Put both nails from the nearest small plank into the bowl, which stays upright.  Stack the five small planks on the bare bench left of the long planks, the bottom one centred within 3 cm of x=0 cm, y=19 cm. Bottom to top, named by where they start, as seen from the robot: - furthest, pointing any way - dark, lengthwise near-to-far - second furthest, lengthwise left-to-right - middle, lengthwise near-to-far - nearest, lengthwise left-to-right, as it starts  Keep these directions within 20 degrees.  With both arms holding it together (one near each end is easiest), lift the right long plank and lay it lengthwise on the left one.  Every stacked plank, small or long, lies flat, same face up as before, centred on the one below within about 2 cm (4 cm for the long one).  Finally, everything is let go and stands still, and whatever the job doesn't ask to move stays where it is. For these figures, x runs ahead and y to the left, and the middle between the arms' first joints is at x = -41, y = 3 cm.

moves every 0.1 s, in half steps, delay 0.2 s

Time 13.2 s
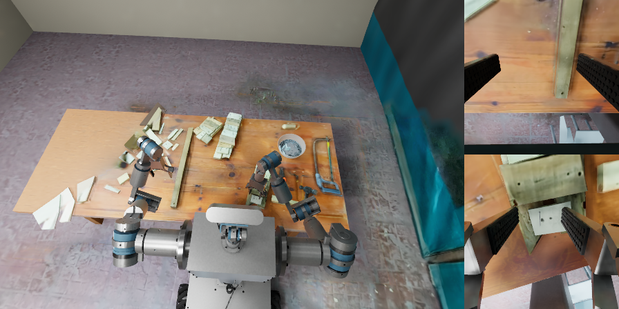C559 R539835382500600501589501453056e584792341 L408816401500600502600500496093e389785356

hold
hold
R500502500498496500462
R498506498498494500462
R498508498500492500474
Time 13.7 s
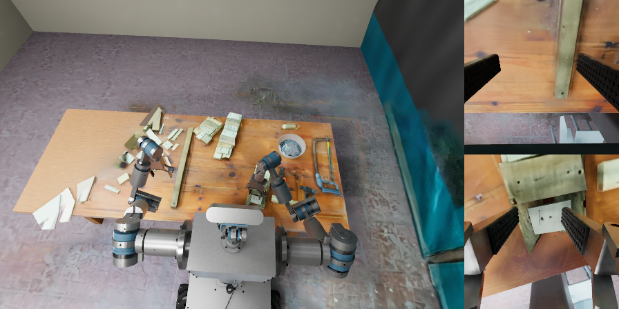C559 R539835381500600501589500454050e584792341 L408816401500600502600500496093e389785356

R498508498500492500493
R498506500
R500506500e512498505
R500506500e512498505
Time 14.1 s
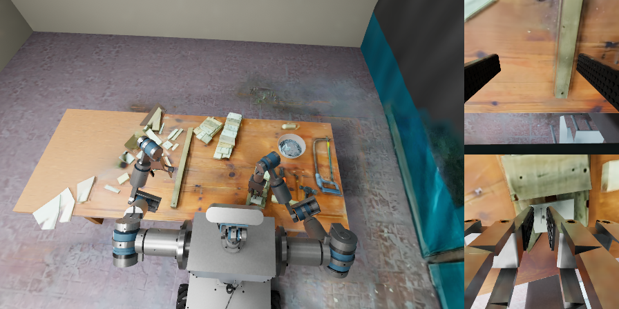C559 R538836381500600501591501458016e584792341 L408816401500600502600500496093e389785356

R502504500
hold
R500504500
R500504500
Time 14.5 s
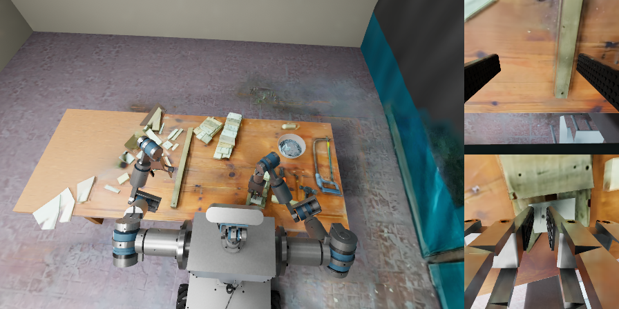C559 R538837380500600500591500459016e586792342 L408816401500600502600500496093e389785356

R500504500
R500504500
R500504500
hold
R500504500
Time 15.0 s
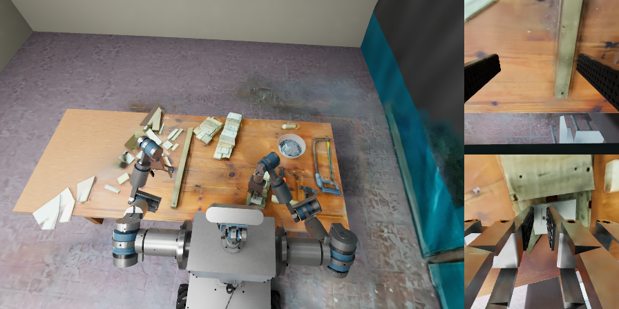C559 R538837381500600501591501458016e586792342 L408816401500600502600500496093e389785356

R500504500500498500484
R500504500500498500484
R500502500498498500493
hold
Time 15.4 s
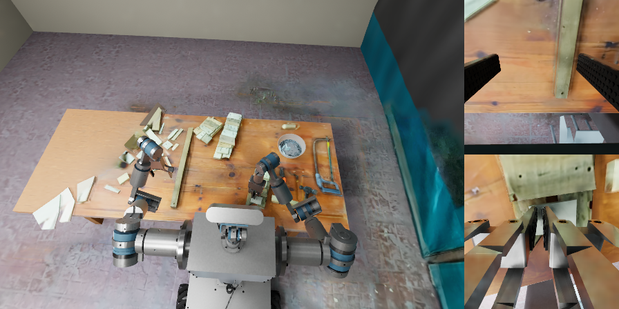C559 R538838381500600501591501459004e586793341 L408816401500600502600500496093e389785356

hold
hold
R500490500
R500478500
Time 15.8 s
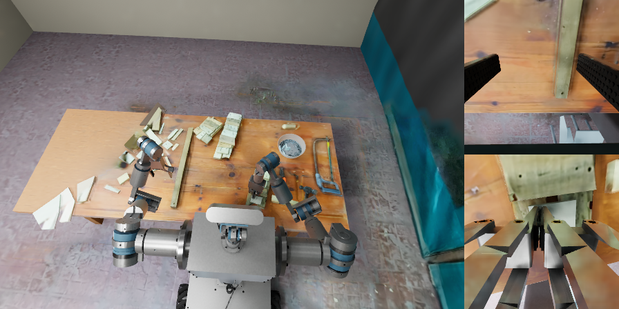C559 R538838381499600500591500459001e586792342 L408816401500600502600500496093e389785356

R514464493
R525456489
R537454484
R543454482
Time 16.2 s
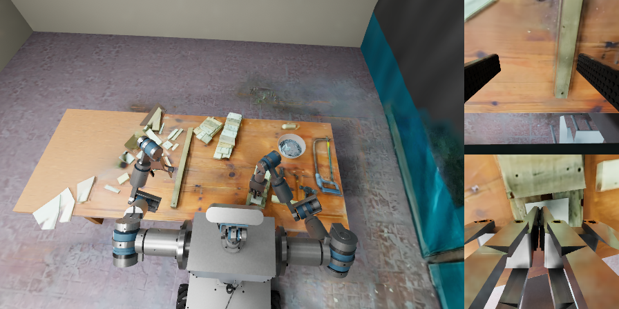C559 R540833379500600499591500459001e586791343 L408816401500600502600500496093e389785356

R527474488
R508494498e514496505
R500502500e510498503
R500504502
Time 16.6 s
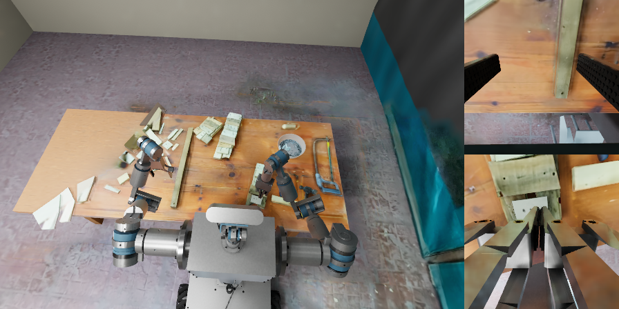C559 R546826377500600500591500459001e589790345 L408816401500600502600500496093e389785356

R500500500
R500500500
hold
hold
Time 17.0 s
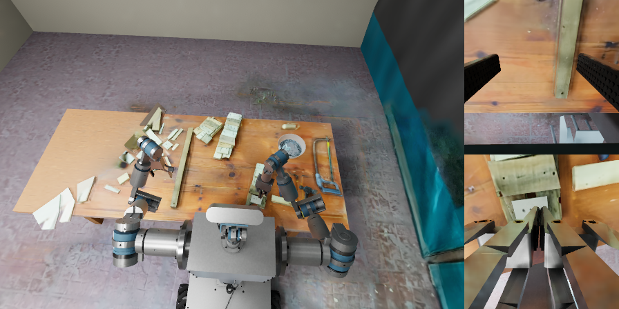C559 R546826377500600500591500459001e590790345 L408816401500600502600500496093e389785356

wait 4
R500502508e502500502
R504504532504496502499e508496506
R511508561506492504499e519494509
R521512591508490506499e529488514
R533512618512488505499e535484518
R548512638516486505499e541482520
